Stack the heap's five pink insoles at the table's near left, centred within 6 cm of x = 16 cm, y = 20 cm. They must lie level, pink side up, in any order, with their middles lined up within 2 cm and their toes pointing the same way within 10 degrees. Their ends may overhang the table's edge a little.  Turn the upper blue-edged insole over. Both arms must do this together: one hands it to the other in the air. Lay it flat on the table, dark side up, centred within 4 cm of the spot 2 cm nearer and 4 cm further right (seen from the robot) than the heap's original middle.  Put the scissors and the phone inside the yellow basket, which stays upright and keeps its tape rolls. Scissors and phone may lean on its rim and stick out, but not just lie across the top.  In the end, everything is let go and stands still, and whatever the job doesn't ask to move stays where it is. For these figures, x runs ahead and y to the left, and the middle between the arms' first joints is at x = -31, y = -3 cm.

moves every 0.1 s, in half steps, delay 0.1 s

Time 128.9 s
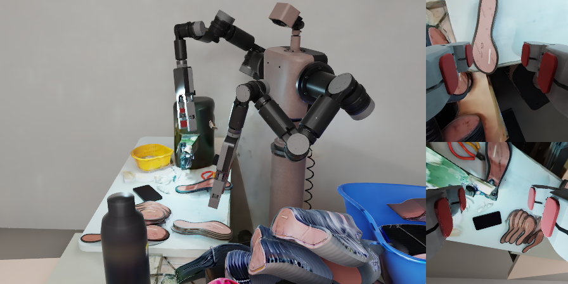C520 R473649709506598479534479408106e502556778 L503683611478597513526493596084e568622582

R508488467497502508500e507496492
R508492473498500506500e505494498
R504494482499500504500e504498495
R502496490e502498501
Re500498500
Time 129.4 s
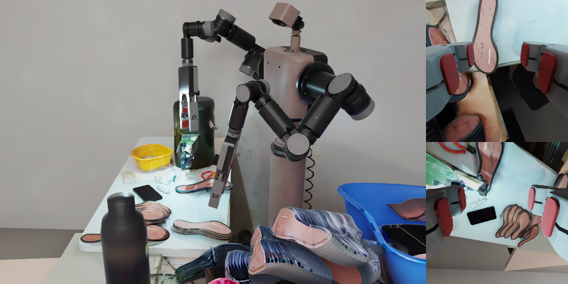C520 R474647703502598478534479408106e503556776 L503683611478597513526493596084e568622582

hold
hold
hold
hold
hold
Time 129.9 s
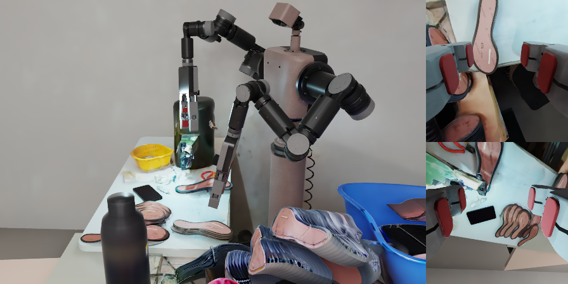C520 R474647703501597478534479408106e503556776 L503683611478597513526493596082e568622582

hold
hold
hold
R514512497502504501474
R527526495504508501474
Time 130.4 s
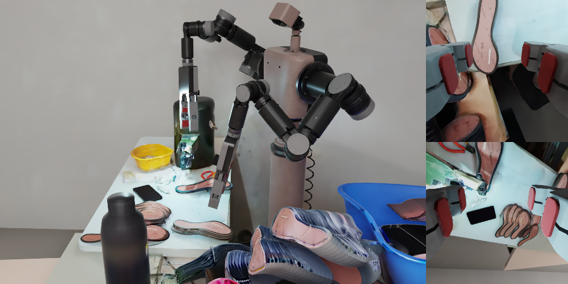C520 R475647702501598478533479408093e504556776 L503683611478597513526493596085e568622582

R545544493506512500500
R564560489509514499500 L500500500500500500505
R564580489511516500500
R558594492513516500500
R534606500512512502500 L500500500500500500505
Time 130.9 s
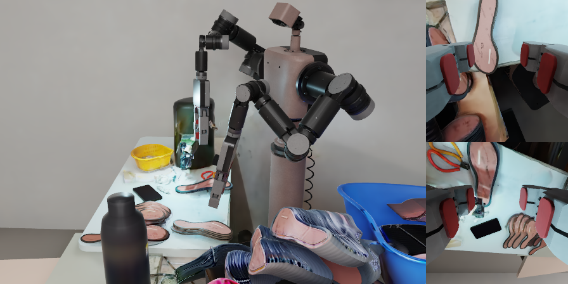C520 R490665699498599486518487403080e505558772 L503683611478597513526493596086e568622582

R508614507509512503500
R493616512509510503500
R484612513509508503500
R490592511508506503500
R496572511506504502500
